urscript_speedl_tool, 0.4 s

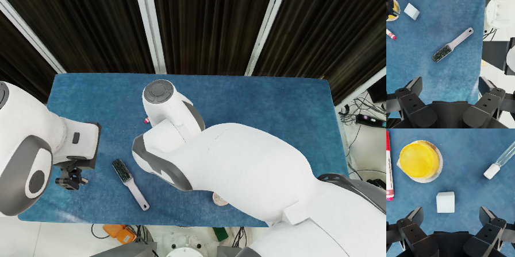R -76 816 270, 0 100 0, 76 0 -66, 85. L -264 605 135, 1 100 -2, -2 -2 -100, 85. Camera 907, 0 94 35, 100 0 0

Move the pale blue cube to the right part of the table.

speedl(in_tool([0.001, 0.001, 0.000, 0.00, 0.00, 0.00]), a=5) # right
rq_move(0) # right
speedl(in_tool([0.000, 0.000, 0.000, 0.00, 0.00, 0.00]), a=5) # left
rq_move(0) # left
